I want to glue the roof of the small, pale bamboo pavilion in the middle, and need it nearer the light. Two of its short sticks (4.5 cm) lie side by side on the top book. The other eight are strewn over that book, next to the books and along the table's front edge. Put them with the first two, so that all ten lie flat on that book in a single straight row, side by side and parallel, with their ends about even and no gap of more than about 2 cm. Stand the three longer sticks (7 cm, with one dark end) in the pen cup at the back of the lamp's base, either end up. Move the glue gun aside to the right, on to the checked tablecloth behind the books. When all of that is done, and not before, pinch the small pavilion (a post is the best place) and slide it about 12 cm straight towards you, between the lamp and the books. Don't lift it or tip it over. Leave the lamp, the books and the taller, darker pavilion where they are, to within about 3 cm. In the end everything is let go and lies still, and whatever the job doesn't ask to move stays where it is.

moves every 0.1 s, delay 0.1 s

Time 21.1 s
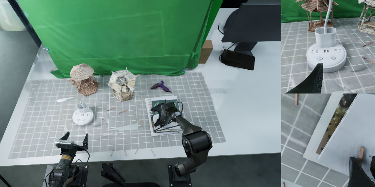C558 R539745343500600501583499556020 L418722322510528595599501489100

R501504499
R500502499
hold
hold
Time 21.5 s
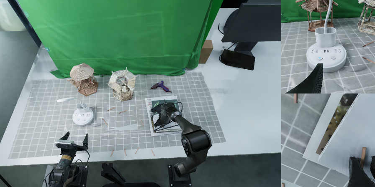C558 R539746343500600500583500556020 L418722322510528595599501489100

hold
R500500500500500501480
R500500500500500501480
R500500500500500500493
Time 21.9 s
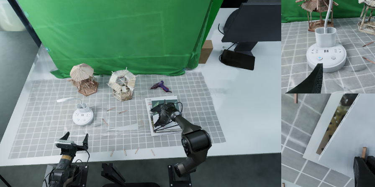C558 R539746343500600500583500556005 L418722322510528595599501489100

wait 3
R501490501500498500498
R501480502
R500469514501484500498
R500460525502472500498
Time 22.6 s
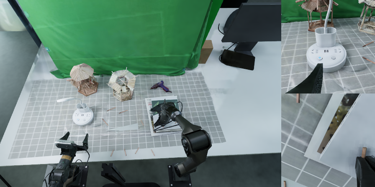C558 R539743344500600499581501559003 L418722322510528595599501489100

R501465534502461499499
R503476537501456499498
R504488540501453498498
R505494543503452498498
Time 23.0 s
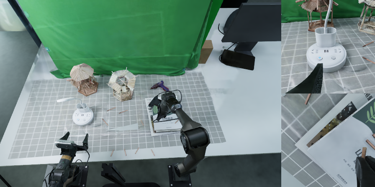C558 R538734354499600502552499585003 L418722322510528595599501489100

R506501544503452497499
R507507543502453497498
R508515531499460497498
R509521520497467497498
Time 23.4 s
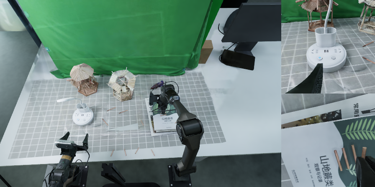C558 R538737368498600503503497600003 L418722322510528595599501489100

R507519509497480498498
R505515506499490499498
R504510505501496499498
R503509504
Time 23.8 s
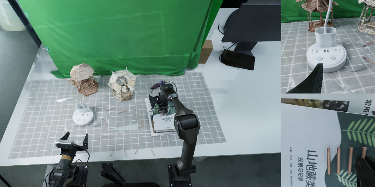C558 R540743371499600499480501598003 L418722322510528595599501489100

R504507502
R504504501
R504501500
R504500500
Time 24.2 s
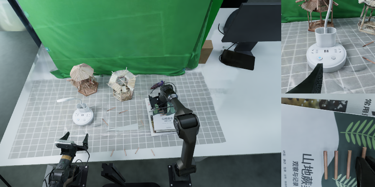C558 R540745371499600500480500598003 L418722322510528595599501489100

R504500500
R503499501
R502499501
hold
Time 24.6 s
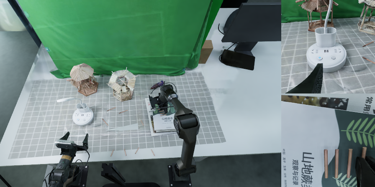C558 R540746371500600500480500598003 L418722322510528595599501489100

hold
hold
R500499500500500500514
R500499500500500500508
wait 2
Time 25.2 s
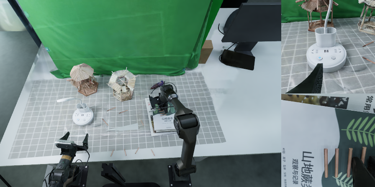C558 R541746371500600500479500598011 L418722322510528595599501489100

hold
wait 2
R500489501500501500500
R500479501501502500500
R503471500503515501500
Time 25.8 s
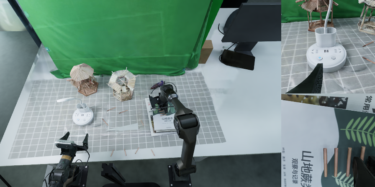C558 R541745372500600500479500598010 L418722322510528595599501489100

R506467499505528503500
R510470494505541504500
R512475490503547504500
R513482483501550505500
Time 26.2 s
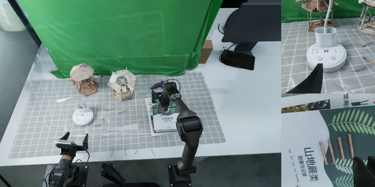C558 R543734372499600507515493599010 L418722322510528595599501489100

R513488479499552505500
R513491478498552505506
R512492478498552505506
R512494476498552505505
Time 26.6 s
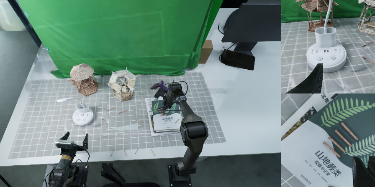C558 R547731368499600508560495580014 L418722322510528595599501489100

R512495475497552505500
R512497474497552504500
R512498474497552504500
R511500473497552504505
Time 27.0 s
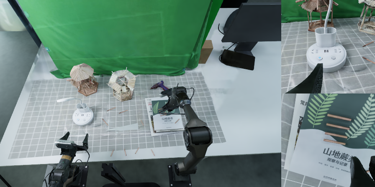C558 R552730361499600506594498534017 L418722322510528595599501489100

R512501473496552503505
R512504472496553503500
R512505472496553503500
R512508475497550502500
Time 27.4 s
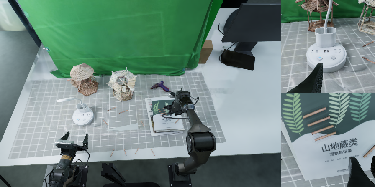C558 R556730353500600503598501478021 L418722322510528595599501489100

R512510479498547502500
R510514487499536501500
R509516494500527501500
R505511498501515501500
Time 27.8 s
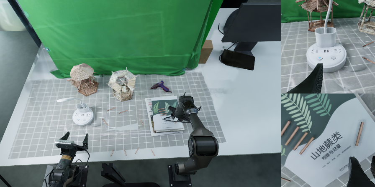C558 R561734347500600500574500433021 L418722322510528595599501489100

R503506499501508500500
R500503499500503500500
R499502498
R499502498
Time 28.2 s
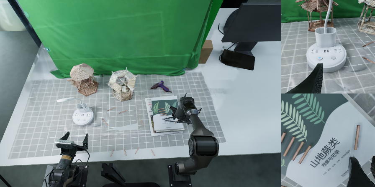C558 R562735347500600501571501429021 L418722322510528595599501489100

R499502498
R499502498
R499502499
hold
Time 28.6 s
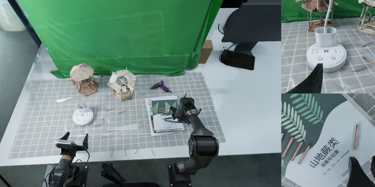C558 R562736347500600500570500428021 L418722322510528595599501489100

hold
hold
R504505503
R508510507
R510518509
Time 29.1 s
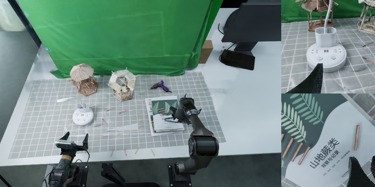C558 R562736347500600501569501428021 L418722322510528595599501489100

R512524510
R509523507
R505521503
R502515501
